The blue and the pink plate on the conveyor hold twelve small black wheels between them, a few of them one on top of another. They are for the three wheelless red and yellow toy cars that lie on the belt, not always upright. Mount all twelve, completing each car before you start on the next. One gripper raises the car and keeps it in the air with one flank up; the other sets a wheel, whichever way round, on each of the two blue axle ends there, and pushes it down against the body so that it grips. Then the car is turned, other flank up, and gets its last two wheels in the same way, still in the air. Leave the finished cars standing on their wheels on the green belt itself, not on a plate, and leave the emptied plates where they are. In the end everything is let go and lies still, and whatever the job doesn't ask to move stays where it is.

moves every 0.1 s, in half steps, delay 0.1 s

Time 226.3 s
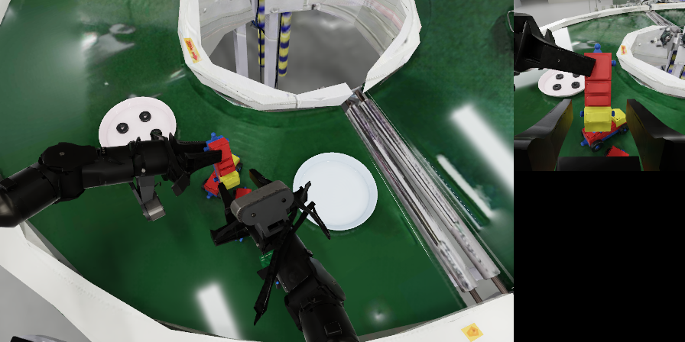C565 R486651315454530583412493453049 L482648329588538530546450427029

R489492513504498505500
R488492516504498505500
R486490516504498505500
R484490517504498505500
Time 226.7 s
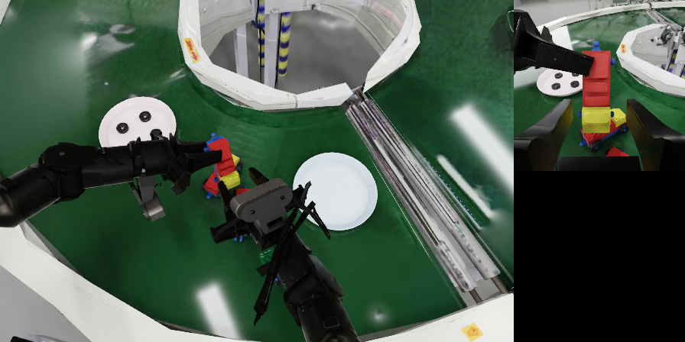C565 R485652317454531583412493453049 L482648329588537529546450427029

R483488515504498505500
R486488510504498505500
R488488508504498505500
R491486505504498505500
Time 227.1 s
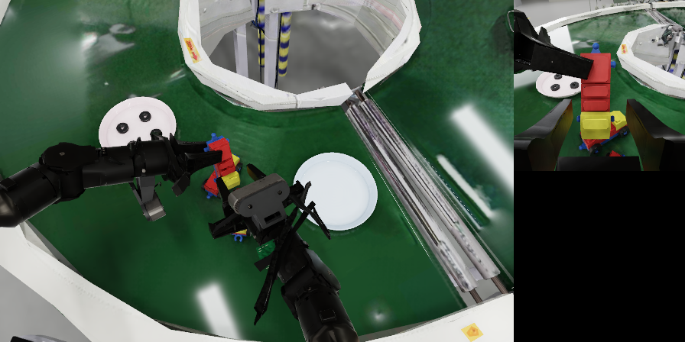C565 R484652318453531583412493453049 L482648329588538529546449427029

R490486503504498505500
R490484503504498505500
R490484503504498505500
R490484503504498505500
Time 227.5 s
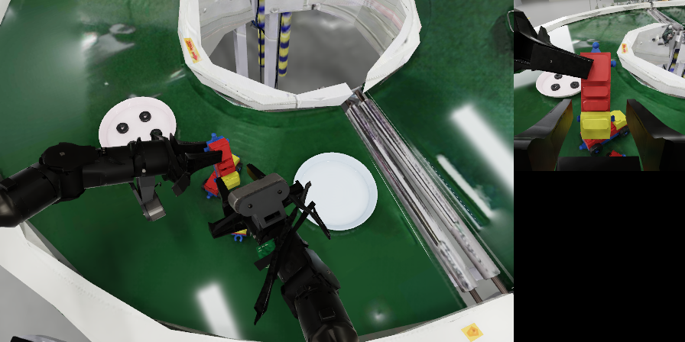C565 R484652318453531583412492453049 L482648329588538529546449427029

R491484505505498505500
R493484504505500505500
R493484504505498505500
R492484502505498505500
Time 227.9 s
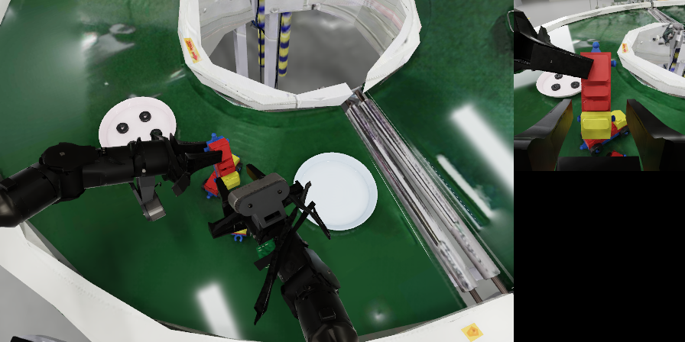C565 R484653318453531583412492453049 L482648329588538529546449427029

R490484503505498505500
R490484503505498505500
R490484503505498505500
R490484503505498505500
R492484502505498505500
R490484503505498505500
R490484503505498505500
R492484502505498505500
R490484503505498505500
R490484503505498505500
R492484502505498505500
R492484502505498505500
R490484503505498505500
R490484503505498505500
R492484502505498505500
R490484503505498505500
R490484503505498505500
R490484503505498505500
R492484502505498505500
R490484503505498505500
R492484502
R495486504
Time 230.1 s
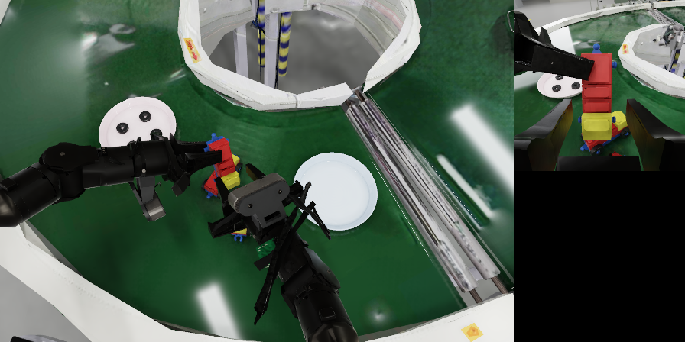C565 R484652318453530583412492453049 L482648329588538529546449427029

R492486502
R492486502
R494486502
R494486502
R492486502
R492486502
R494486502
R495486504
R489480505
R487474506
R487478504
R490484503
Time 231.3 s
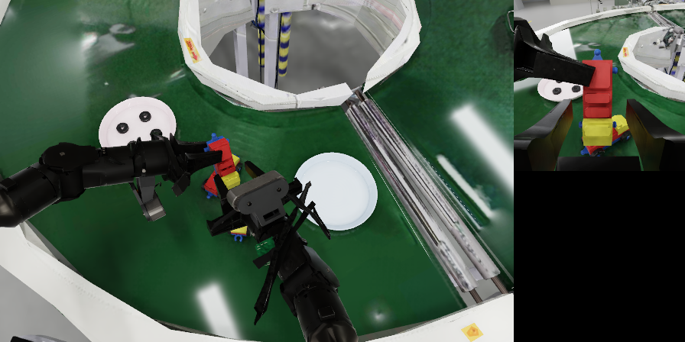C565 R483651319452529583412492453050 L482648329588538529546449427029

R494488500
R496488501
R496488501
R496488501
R494488502
R496488501
R496490499
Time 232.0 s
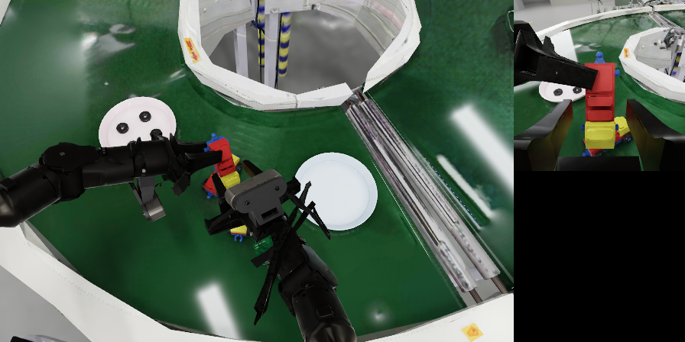C565 R483650319452529583412492452050 L482648329588538529546449427029

R496492499
R496492499
R496492499
R496492499
R498492501
R498492501
R500494500
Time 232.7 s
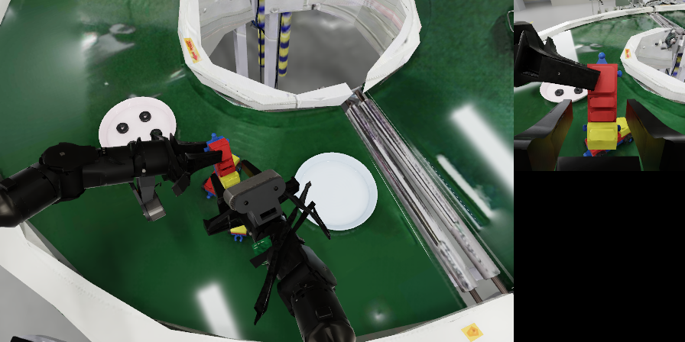C565 R482650319452529583413492452050 L482648329588538529546449427029

R500494500
R501494502
R500494500
R500494500
R500494500
R500494500
R500496500
R500494500
R500496500
R506500498
R508502498
R508502498
R508502498
R508502500
R508502500
R508502500
R508502500
R508502500
R508502500
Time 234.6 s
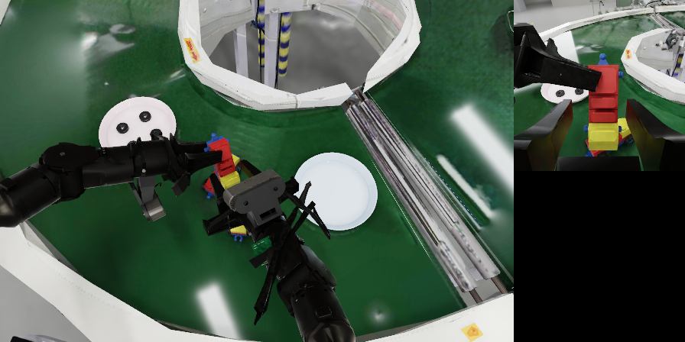C565 R482650319452528583413491452050 L482648329588538529546449427029

R506502500
R504502499
hold
hold
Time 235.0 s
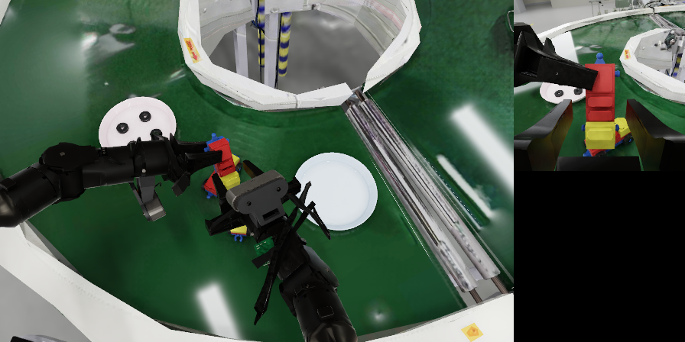C565 R483650319452528583413491452050 L482648329588538529546449427029

R496506507
R490512517
R490510517
R486510518
R482506517
R480506516
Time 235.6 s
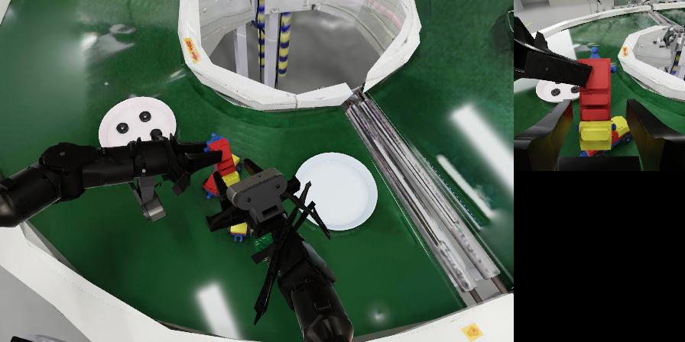C565 R483653321453529583412491453050 L482648329588538529546449427029

R482502511
R484500511
R483500513
R481500514
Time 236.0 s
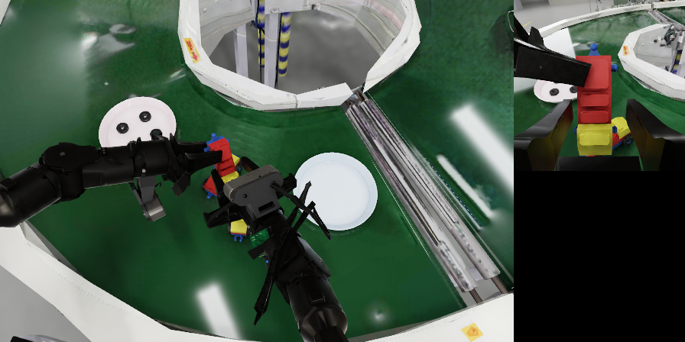C565 R482654323453529583412491453050 L482648329588538529546449427029

R480500512
R484496509
R487494504
R488492501
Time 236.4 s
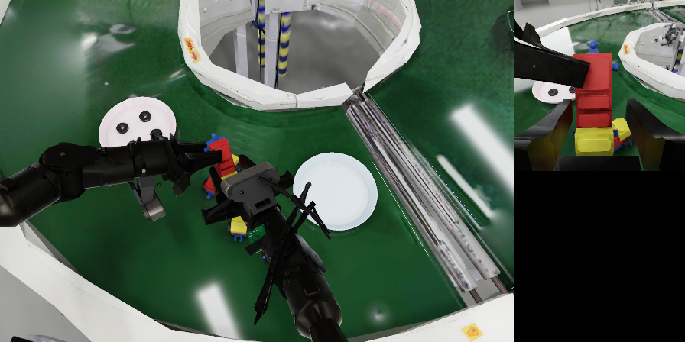C565 R481656325453530583412491453050 L482648329588538529546449427029

R488492501
R488492501
R488492501
R488490501
R488490501
R492492500
R492494500
